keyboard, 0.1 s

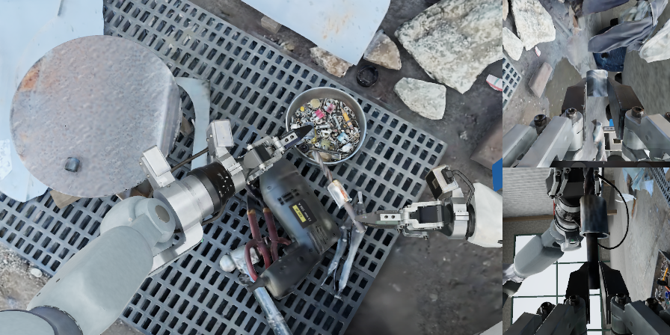R 160 1049 226, -100 -3 0, -3 100 -1, 10. L 78 1043 359, 79 24 56, 28 -96 1, 17. Camera 1373, 0 96 28, 100 0 0

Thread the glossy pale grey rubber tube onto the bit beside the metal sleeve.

R> x10 L> d2 s1 x17
